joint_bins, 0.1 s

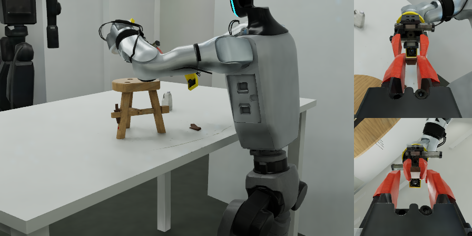R joints -90 -55 109 12 -50 8 -70, 291 3 200, -4 99 15, -82 -12 56, 32. L joints -75 55 -32 15 -74 66 -58, 298 31 223, -3 -96 -28, -82 -13 55, 12. Camera -548 1095 352, 57 -79 -23, -81 -59 1

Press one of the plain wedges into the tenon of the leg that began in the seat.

128 129 128 128 128 128 130 98 128 128 128 128 128 128 128 0
